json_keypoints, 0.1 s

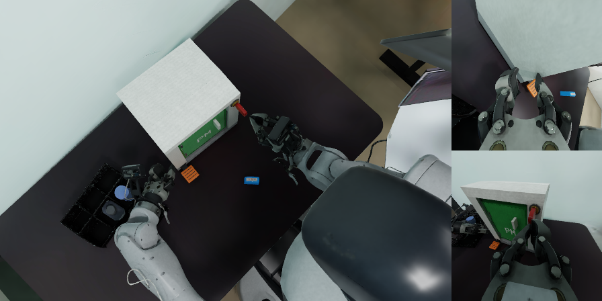R 413 -132 278, 98 17 -3, 17 -99 0, 0. L 513 125 95, 42 -78 -47, -59 -63 51, 30. Camera 253 126 1334, 14 -13 -98, -70 -71 0
{"right": {"points": [295.2, -152.2, 281.2, 411.6, -121.9, 277.9, 415.1, -141.6, 277.8]}, "left": {"points": [462.6, 218.7, 151.4, 498.7, 109.9, 108.2, 528.0, 141.1, 82.7]}}

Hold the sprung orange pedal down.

{"right": {"points": [290.9, -152.2, 280.4, 407.3, -121.8, 276.7, 410.8, -141.7, 276.6]}, "left": {"points": [463.3, 214.5, 151.7, 501.6, 107.8, 106.8, 527.3, 135.3, 84.5]}}
